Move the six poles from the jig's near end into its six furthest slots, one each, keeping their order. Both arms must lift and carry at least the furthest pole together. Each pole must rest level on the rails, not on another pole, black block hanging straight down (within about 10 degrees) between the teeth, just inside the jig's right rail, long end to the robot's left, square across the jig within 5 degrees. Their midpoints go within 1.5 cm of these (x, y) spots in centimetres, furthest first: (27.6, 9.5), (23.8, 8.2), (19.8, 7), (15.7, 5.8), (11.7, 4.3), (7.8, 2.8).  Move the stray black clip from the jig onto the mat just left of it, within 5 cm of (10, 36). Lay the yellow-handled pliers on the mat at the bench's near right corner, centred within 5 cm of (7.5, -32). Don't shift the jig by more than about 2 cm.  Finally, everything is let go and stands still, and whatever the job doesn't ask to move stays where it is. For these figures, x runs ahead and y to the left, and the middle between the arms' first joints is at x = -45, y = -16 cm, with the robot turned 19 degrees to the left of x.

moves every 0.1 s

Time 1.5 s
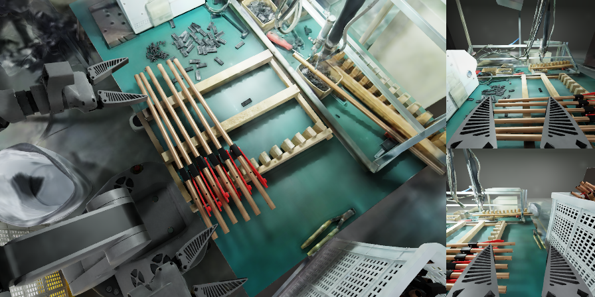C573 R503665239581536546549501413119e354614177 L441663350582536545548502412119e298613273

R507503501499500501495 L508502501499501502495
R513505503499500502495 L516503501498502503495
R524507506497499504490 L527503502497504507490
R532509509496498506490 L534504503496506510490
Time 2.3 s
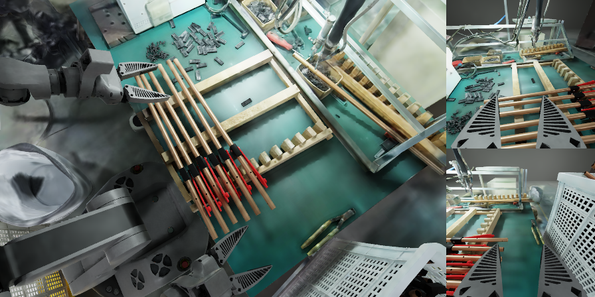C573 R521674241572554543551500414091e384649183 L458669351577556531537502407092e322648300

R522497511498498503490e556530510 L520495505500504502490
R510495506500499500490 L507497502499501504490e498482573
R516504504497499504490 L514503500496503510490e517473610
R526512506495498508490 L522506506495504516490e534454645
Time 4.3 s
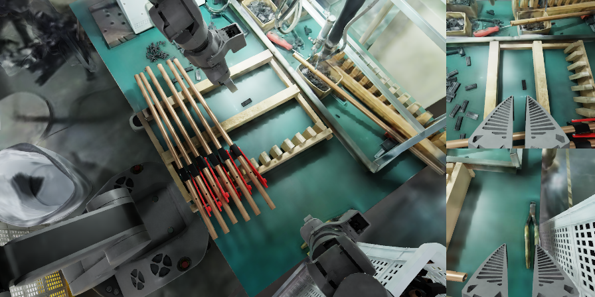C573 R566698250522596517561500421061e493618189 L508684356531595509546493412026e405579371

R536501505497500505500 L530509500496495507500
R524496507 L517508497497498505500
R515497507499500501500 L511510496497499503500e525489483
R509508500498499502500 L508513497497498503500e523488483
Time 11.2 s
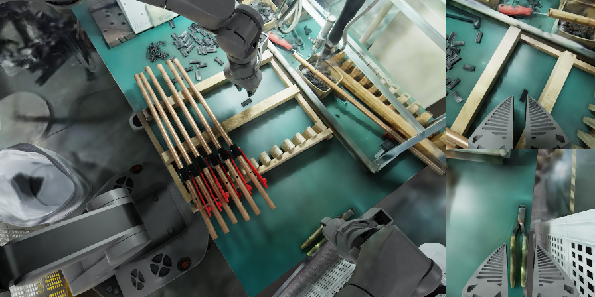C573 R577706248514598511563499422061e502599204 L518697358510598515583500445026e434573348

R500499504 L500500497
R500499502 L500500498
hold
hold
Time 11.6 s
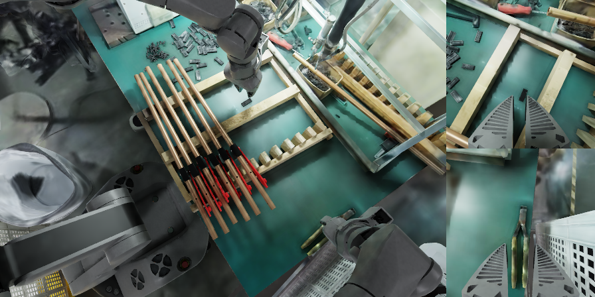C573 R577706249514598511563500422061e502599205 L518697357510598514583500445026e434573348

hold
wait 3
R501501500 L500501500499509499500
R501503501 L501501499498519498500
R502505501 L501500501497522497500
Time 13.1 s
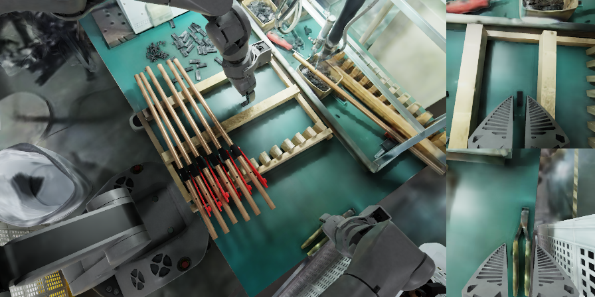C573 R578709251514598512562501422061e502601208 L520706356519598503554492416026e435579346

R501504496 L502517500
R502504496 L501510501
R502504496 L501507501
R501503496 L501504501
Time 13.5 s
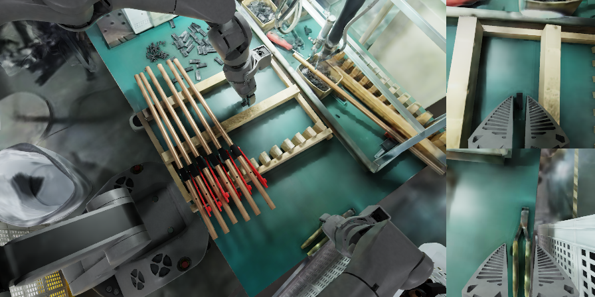C573 R578710251514598512562501422061e502602208 L521710356518598502554492416026e437583343

R501502496e501496502 L500502501
R501502496e501496502
R503497504
R500500502 L501500503
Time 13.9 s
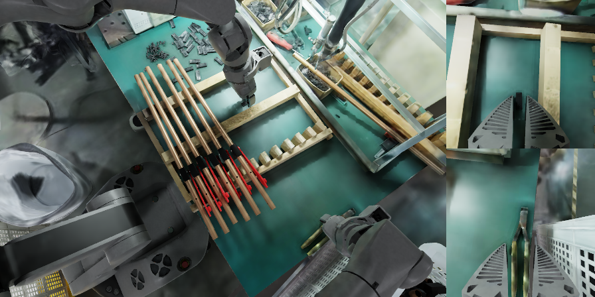C573 R579710251514598512563500422061e502601209 L521711356518598502554492416026e437583343

R499502497 L501500503
R499502497 Le498502503
R500501497 Le498502504
L497502501
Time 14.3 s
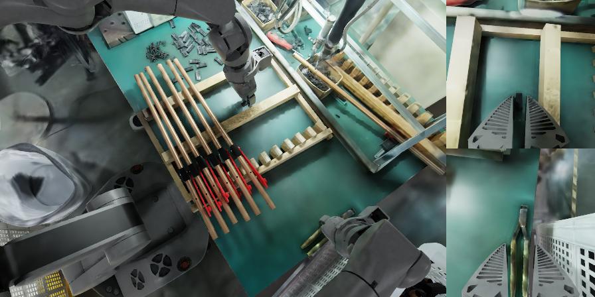C573 R578710250514598511563500422061e502601208 L521711356518598503553492416026e437584344

hold
L501498500
L502498500
hold
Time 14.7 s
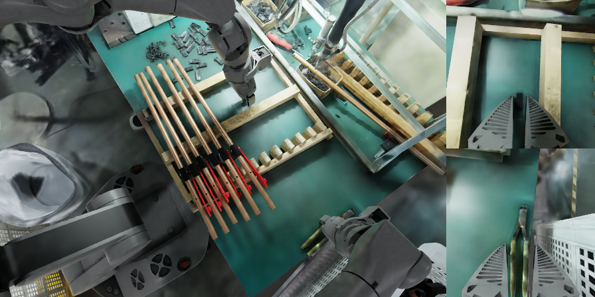C573 R579710250514598511563500422061e502601208 L521711356518598503554492416026e437583344

hold
hold
hold
R500500501500500501495 L500501500500500500495
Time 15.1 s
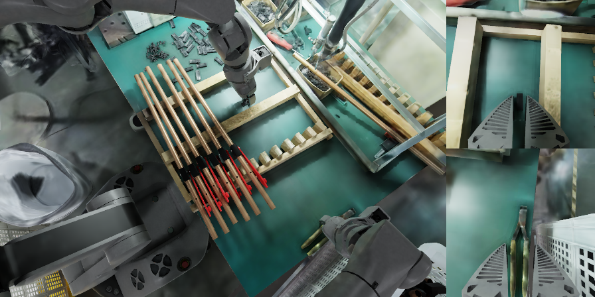C573 R579710250514598512563500422059e502601208 L521711356518598503554492416025e437584344

R500500501500500501495 L500500500500500500495
R500501498499499500495e500500499 L500500500500500500495
R499502495499500500495e500500496 L500500500500500500495
R501499498500500500495 L500500500500500500495
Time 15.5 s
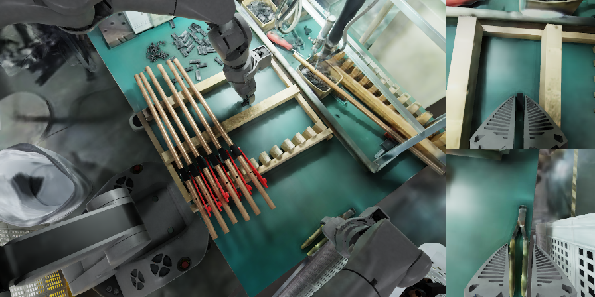C573 R579711249514598510563499422052e502601209 L521711356518598503554492416018e437584344

R500499503501500500495 L500500500500500500495
R499500501500500500495 L500500500500500500495
R500501499500500500495 L500500500500500500495
R500500500500500500495 L500500500500500500495
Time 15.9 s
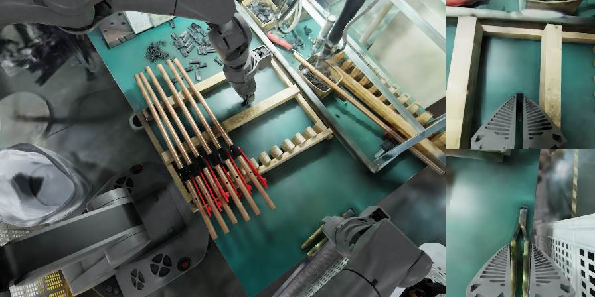C573 R579710250514598511563500422043e502601209 L521711356518598503554492416012e437584344

R500500500500500500495 L500500500500500500495
R500500500500500500495 L500500500500500500495
R500500500500500500495 L500500500500500500508
R500500500500500500495
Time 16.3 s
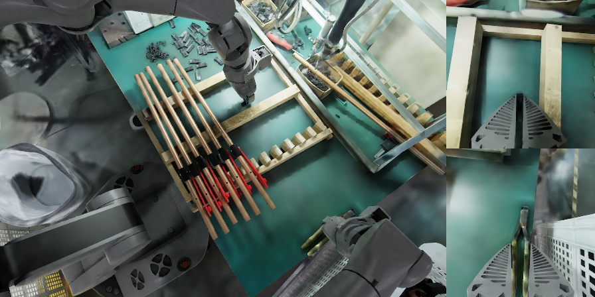C573 R579710250514598511563500422039e502601209 L521711356518598503554492416012e437584344

R500500500500500500495
R500500500500500500495
R499496500500500500508 L499492499
R497491499 L497485499
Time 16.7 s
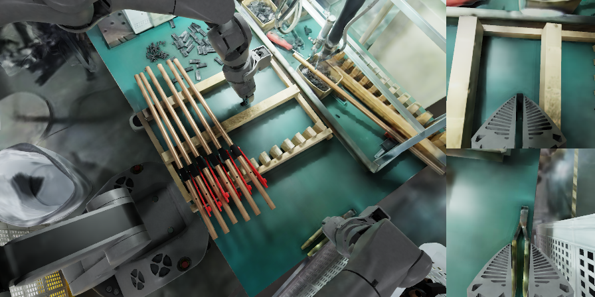C573 R579710250514598511563500422039e502601209 L520710356518598503553493416012e437583345

R489484497 L495469502
R483480497 L492457505
R472485491 L490462521500500498500
R463492488501501500500 L487473536501500497500
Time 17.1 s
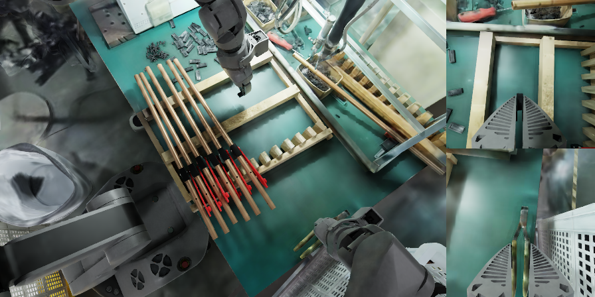C573 R569705248514598511563500422039e502596194 L516697361519598503553492416012e428574355

R457496484501502500500 L481487551503499495500
R457496485 L479495559504499494500
R456496486501502500500 L479498563504498493500
R455497487 L479498563503498493500e460506527
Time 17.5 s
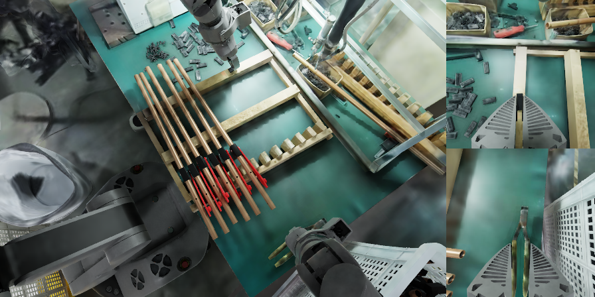C573 R551704243514598511562500421039e496595176 L509694384528596509552493415012e416572365

R460498487500502500500 L480501559503498494500e466510521
R465498489 L475511553502498497500
R474502492 L488522537
R480506494 L499530526
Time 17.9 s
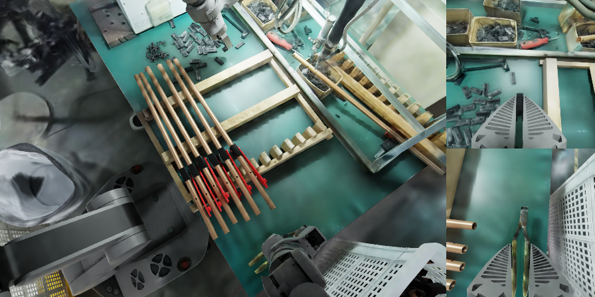C573 R538704239514598511561500421039e490595166 L504698403533594513554493416012e410576369

R488509496 L504532510
R492510497 L506527502e517519490
R497509498 L505519499e511515493
R500507498 L500518497
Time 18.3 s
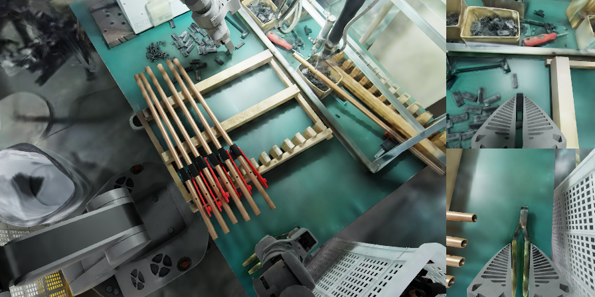C573 R535707238514598511560500420039e489596164 L507706406532594513554493416012e416582365

R501506499 L500511498
R501505499 L501507498
R501503499500500500517 L500504499500500499516
R502502500500500500517 L500502500500500499516
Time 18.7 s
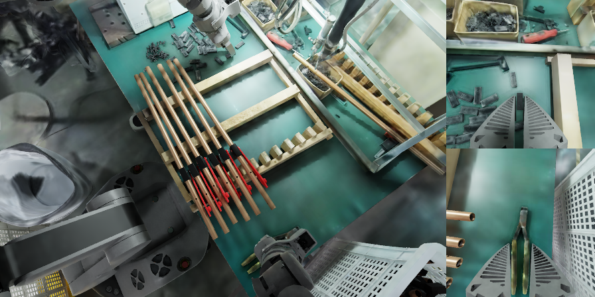C573 R535709238514598511560501420048e489597164 L507709405532594513553493416021e418584364

R502501500500500499511 L499501501500500500510e501499499
hold
R501501498 L504497499
R502501497 L504497499
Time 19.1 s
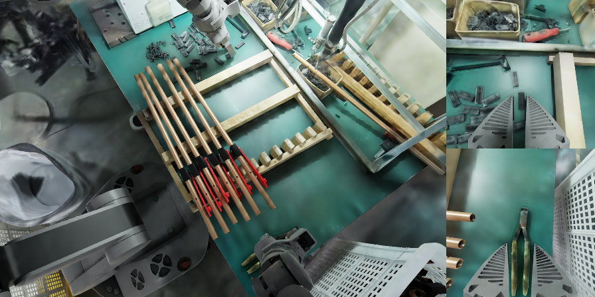C573 R535709238514598511560501420054e489597164 L506710406532594513553493416026e418584364

L502499499
hold
hold
hold
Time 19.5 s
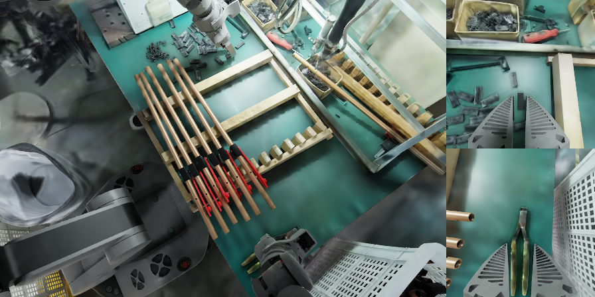C573 R535709238514598511560500420054e488597164 L507709405532594513553493416026e417583365

hold
R499493500 L497492499
R498486499 L494484498
R495470499 L488467497
R493457499 L483455496
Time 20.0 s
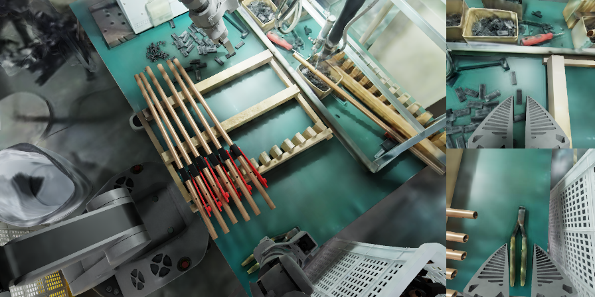C573 R534702236514598510560499420054e488595162 L504701403532594512554492416026e412579368

R495457505501498500495 L482459488500504501500
R496463511501496499495 L484469480500508502500
R496476517500490498491 L488484473500514503500
R497486520498485497491 L491492472501518504500e495496502
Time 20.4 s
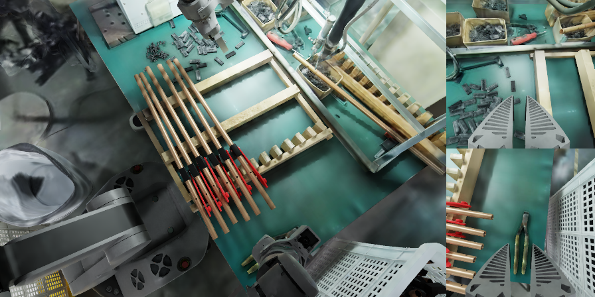C573 R533691239516598510567497426044e488592162 L500690395532594508541494409026e403572372

R498493520497482496491 L492498474501520505500e502498499
R498495520498481496491 L490503474501520506500
R498496518498482496491 L491502475501519506500
R496497515497482496491 L494499476501519505500
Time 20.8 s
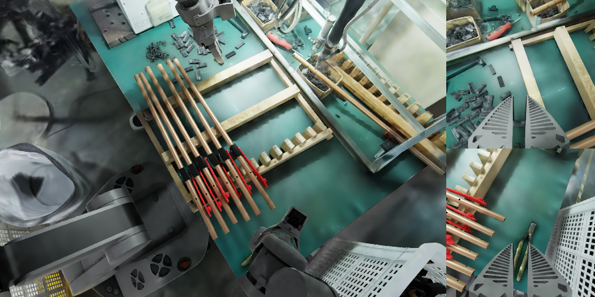C573 R533690245520597510582489444029e492590167 L497690385526596501516497401026e405570371

R496498515497482497494 L495499478501520505500
R495498514497482497500e508492512 L495499478501520505500
R495499513497482496500e507491511 L496498479501519505500
R498495515497482496500 L496497480501519505500e515485489
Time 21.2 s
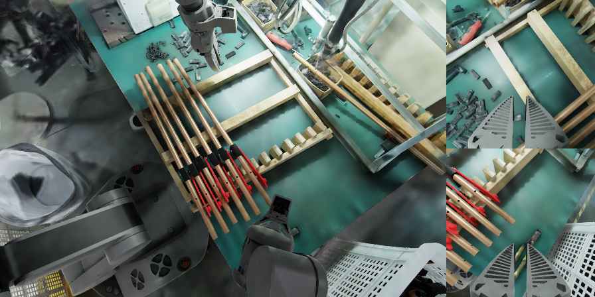C573 R533690250523597511593482467025e494589171 L494691377519598496489498401026e410567368

R498496514497483496500 L496497480502520505500e515484488
R497497513497483496500 L502493481502520503500
R496498513497482496500 L501494480501520503500
R495499513496482497500 L499496481501520504500
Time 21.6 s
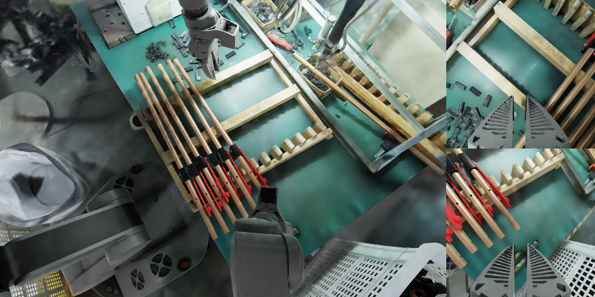C573 R533689254526596513596476487025e496588173 L493690371512599493466498406026e414562364

R494500512496483497500e505487508 L499497480501520504500
R494500511496483497500e504484507 L499497479501520504500
R500492518498483495500 L498498479502520504500
R498495517498483496500 L498499478502519504500
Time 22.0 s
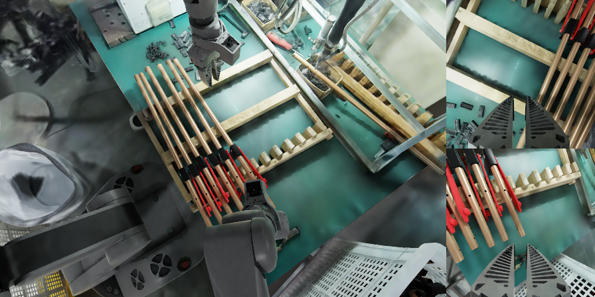C573 R532690258528595514594470515025e498584176 L491690362503600492439495421026e420559359

R495498516498483496500 L497500477501519504500
R496498516498483496500 L496500477501519504500
R497498511499489498500e503485506 L498500486501513502500
R498497510499492499500e503485508 L498501488501509502500
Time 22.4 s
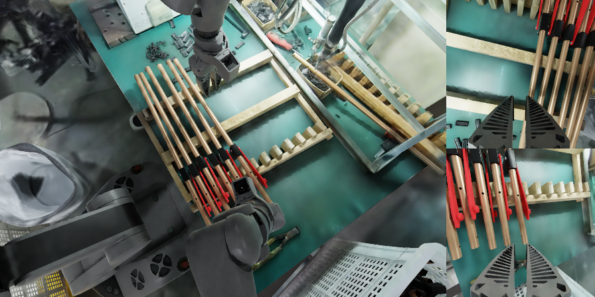C573 R530691262529594516589467533025e498580177 L489690354496600493424493435026e423558355

R501494512499492498500 L496502489501509502500
R500497510499492497500 L496502488501509502500e502501498
R499499508499494498500 L497501491501507501500e501502500
R498499506499495499500 L496503492500505501500
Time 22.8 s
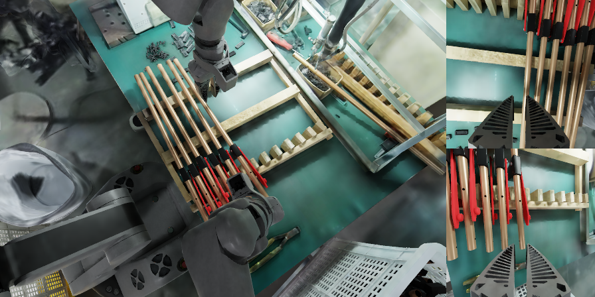C573 R530691265530594518584465542025e499578179 L488690350494600494418491443026e425558354

R500498504 L497502497501503501500
R500498504499498499500 L498502497501503501500
R499499505499497499500 L498502497501503501500
R500499505499496499500e502492506 L498502496500503501500
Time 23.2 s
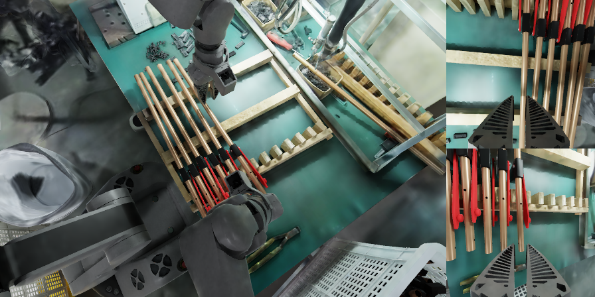C573 R530691267530594518582465545025e499577181 L487690348493600494417491445026e425558354

R499500504499496499500e501491505 L498502496500503500500
R501497507500497499500 L498502497501503500500
R502497506 L499501499
R502498503
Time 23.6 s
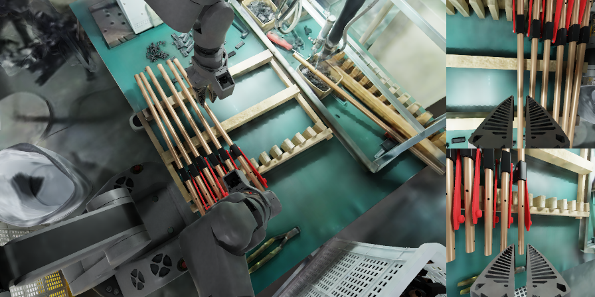C573 R529691268530594519580465548025e500575182 L486691346492599494415490448026e425557353

R501498501 L501500502
R501498501 L501500503
R501498501 L501500503
L500500502
hold
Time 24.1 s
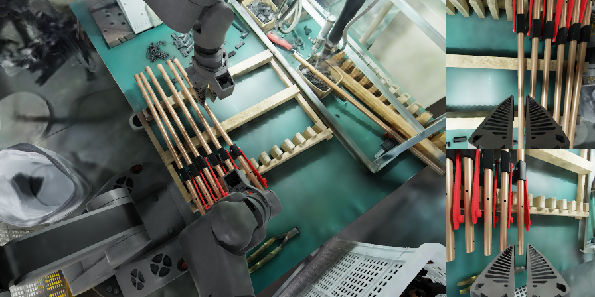C573 R529691268530594519580465548025e500575183 L487691346492600495415490448026e426558353

hold
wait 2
R502507502497499504500 L500508499499500501500
R505514504494499508500 L499515498
R506516503496500505500 L498518495
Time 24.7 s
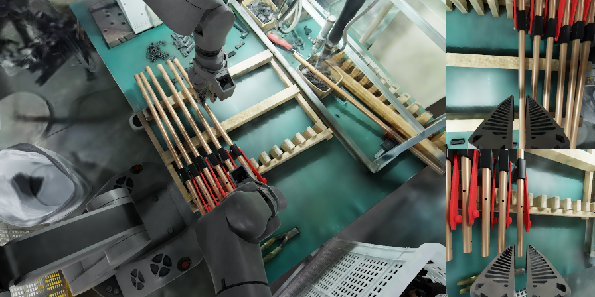C573 R531693270524596515582472550025e501574187 L487694346491599495415490448026e426559353

R504517502 L498517496
R501513500 L499512497
R501509501 L499509498
R501506502 L501506499504501493500
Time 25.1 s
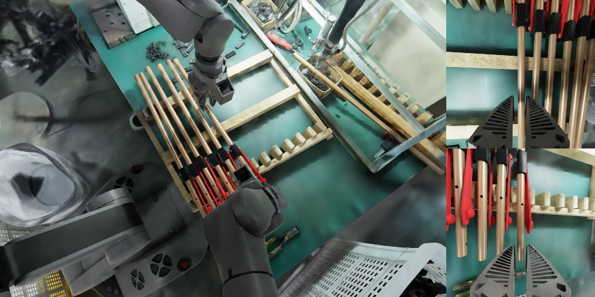C573 R532697270523596514582473550025e502576189 L486698346491599495415490448026e427562353

R501505501 L502504500508501487500
R501504502501501500500 L499501499509501485500
R502504502 L499501500509501484500
R501504501 L498502500509501484500e475514523
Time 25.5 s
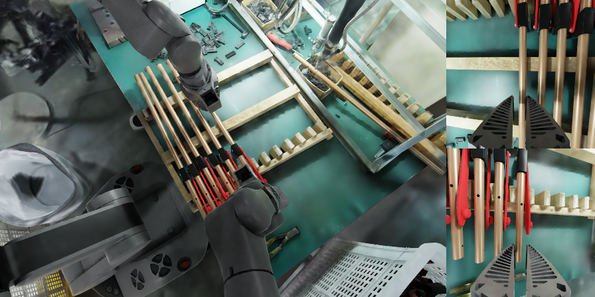C573 R532699270524596514582472549025e502577189 L489699347514599508414516451027e418560361

R500504500500501501500 L497504499509500485500e478521520
R500503501500501501495 L493507498505499493495
R498502501500501500495 L491507497501500499495
R497502500500501500494 L496503498499500501494
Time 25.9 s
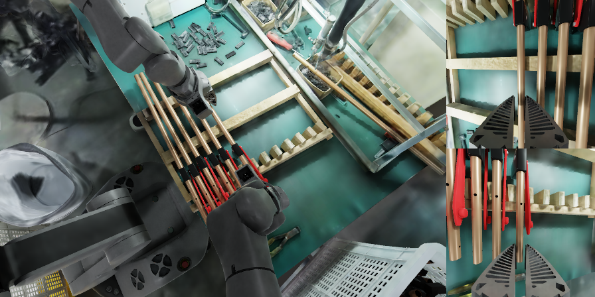C573 R533699270524596514583472549019e502577190 L488700347527595516417531453021e413566366

R497502500500500501494 L497502499499500500494
R497502499500500501494 L500501499499500500494
R499501500500500500494 L501500499500500500494
R500501499500500500495 L501500499500500500494
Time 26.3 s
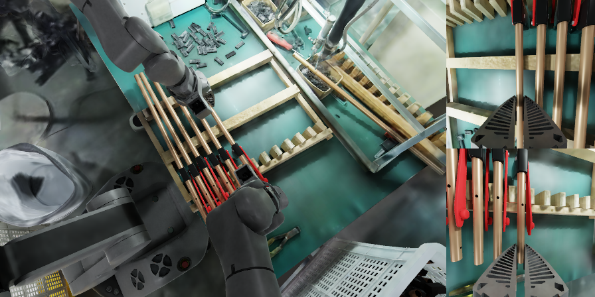C573 R532700270523596514583473549014e502577190 L488700347526595516417531453015e413566366

R500501499500500500495 L501500499500500500495
R500500499500500500507 L500500499499500500495
R500492499 L500491499499500500507
R500484499 L500483499
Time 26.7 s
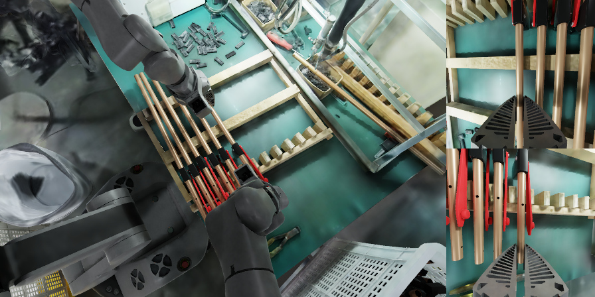C573 R533698271524596514583472549014e502576189 L488698347526595516417531453015e413564366

R505471501 L506470501
R510462503 L511462502
R530471509501501499500e499493500 L531471509501500498500
R547483516502501497500e502504506 L548484515502500497500
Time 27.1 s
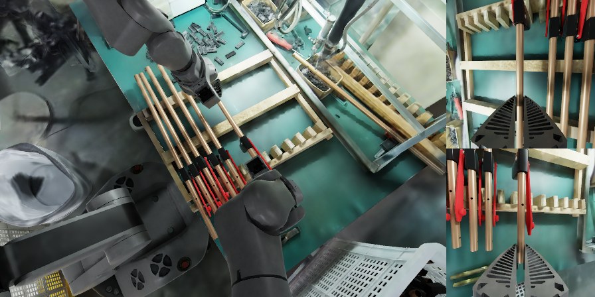C573 R538687272524596514583472548015e502571189 L494687349527595516418531453015e412558364

R557496518503501496500 L559495518503501496500
R561501519503500495500 L562500519503501495500
R562502520503500494500 L562503519503501495500
R562502521503500494500 L562504519503501495500
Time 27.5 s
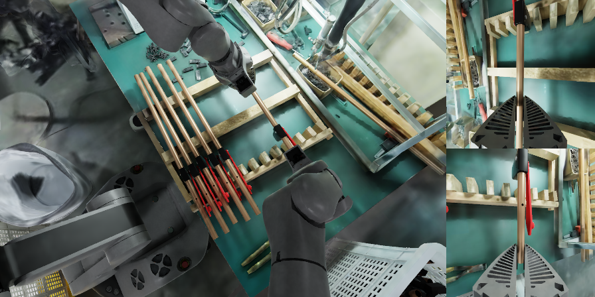C573 R565686281532593519581463545014e503577196 L523685358536591520420541455015e425561355

R561503520502500494500 L561505518503501496500
R560504519502500495500e502530528 L560506517503501496500
R550504516501500496500e501530526 L549505514502501497500e526528474
R537509509 L538506508e521527475
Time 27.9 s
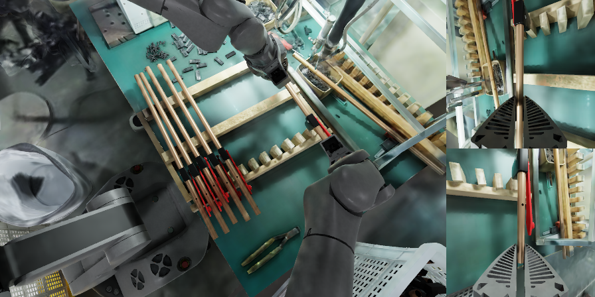C573 R588686288538590522579456543015e504585206 L546685366541588523423547458015e436569345

R523506507500500499500 L522509504500500500500
R516503505 L515507503
R508501502 L506504500
R502500501 L501502498
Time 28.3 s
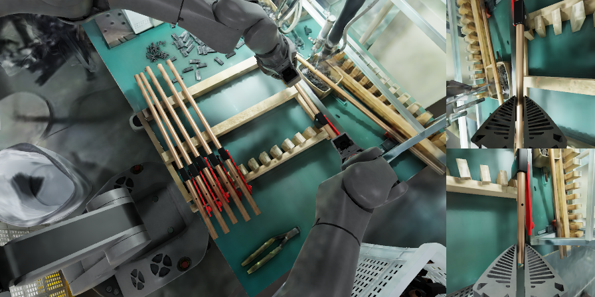C573 R593687289539590522579455542015e504589211 L551686367542588524423548458015e440574339

L499502498
L499502498
L499502498
L499501498
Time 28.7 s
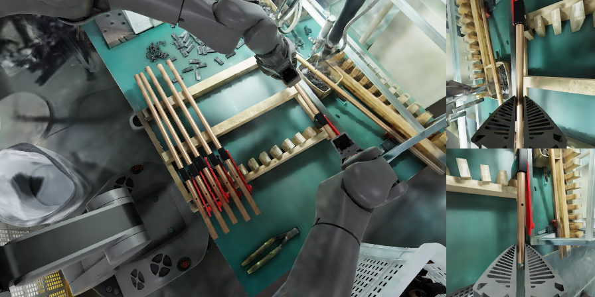C573 R593687289539590522579455543015e504589211 L551686367542588524423548458015e440574339

hold
hold
R499500501498500503500 L499502500498500503500
R499501501496500506500 L499502500496500506500
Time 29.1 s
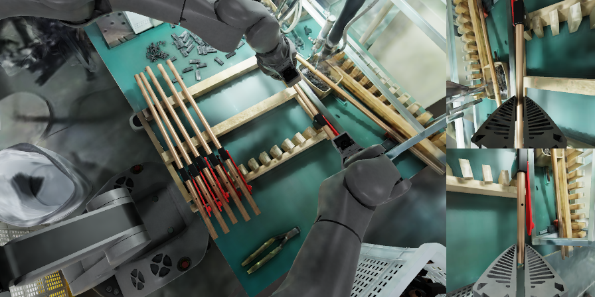C573 R593687289536591520580459543014e504590213 L551687367539590521421544457015e441575336

R501501502497499505500 L501503502497500505500
R501503502497499504500 L501505501498500504500
R500510501 L500512500
R500516501 L500517500
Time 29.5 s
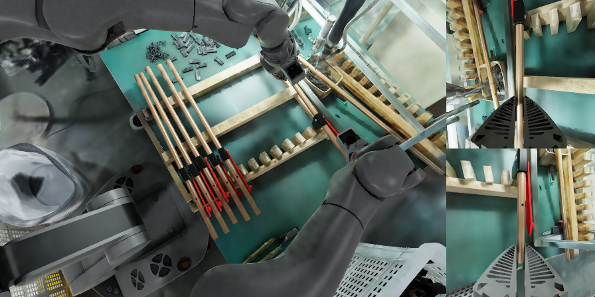C573 R593689290531593517582464545014e502594221 L551689367535592519419540456015e445581327

R499522500 L499522499
R500523501 L500524500
R500520501 L500520499
R501515500 L500516499
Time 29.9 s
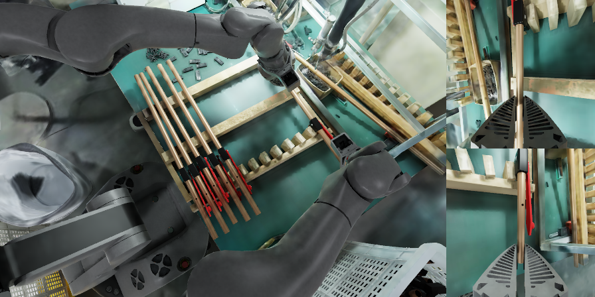C573 R593697289531594517582465545014e500600224 L550697367535592519420540456015e446588322

R501509501 L501510500
R501506501 L501507501
R501502502501500499514 L501503502499500501514
R501500502501500499513 L501502502499500501512
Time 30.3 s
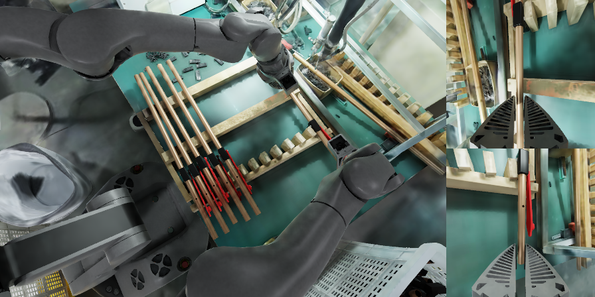C573 R592699290531593517582465546018e499602225 L550699367536591519420540456019e446589322

R502499499500501500508 L502500502499500501508
R504497498 L502500502
L500501503
L501500502
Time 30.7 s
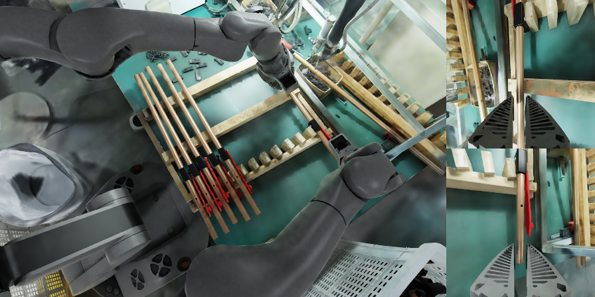C573 R593699290531593517582464545026e499602225 L551699367536591518420541456026e446589323

hold
hold
hold
hold
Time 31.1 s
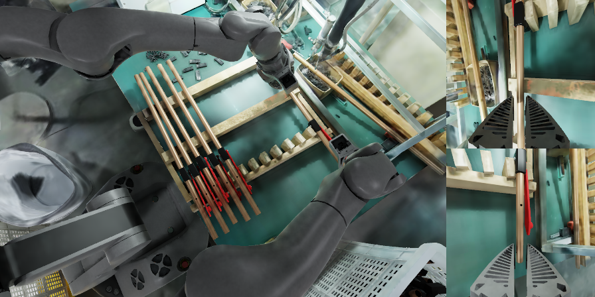C573 R593699290531593517582464545026e499602225 L551699367536591519420541456026e446589323

hold
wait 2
R498496500 L497492498500500500500
R496492499 L498487498
R500491497 L495485498
